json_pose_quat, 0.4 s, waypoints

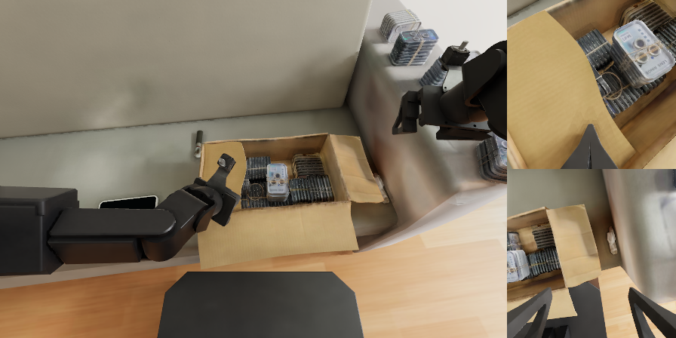R 493 -289 314, 28 -4 -96, -15 -99 0, 79. L 444 83 138, 54 -33 -77, -51 -86 0, 0. Base. Camera 216 24 644, 51 0 -86, 0 -100 0
{"right": {"position": [0.493, -0.289, 0.314], "rotation": [0.009, 0.987, -0.074, 0.140], "gripper": 0.079}, "left": {"position": [0.444, 0.083, 0.138], "rotation": [0.090, 0.907, -0.251, 0.325], "gripper": 0.000}, "base": [0.000, 0.000, 0.000]}

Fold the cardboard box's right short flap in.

{"right": {"position": [0.487, -0.330, 0.332], "rotation": [0.011, 0.986, -0.080, 0.146], "gripper": 0.080}, "left": {"position": [0.444, 0.083, 0.133], "rotation": [0.089, 0.906, -0.251, 0.330]}, "base": [0.000, 0.000, 0.003]}
